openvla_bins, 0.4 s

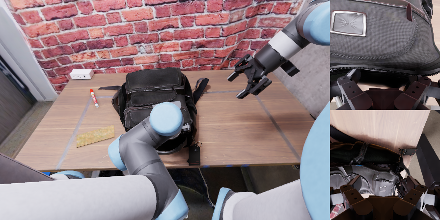R 246 -80 546, -51 57 64, 8 77 -63, 82. L 26 90 627, 8 25 97, 99 -15 -4, 85. Camera 644, -2 -69 -72

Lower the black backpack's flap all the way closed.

128 128 128 128 128 128 246 129 141 140 138 126 132 255
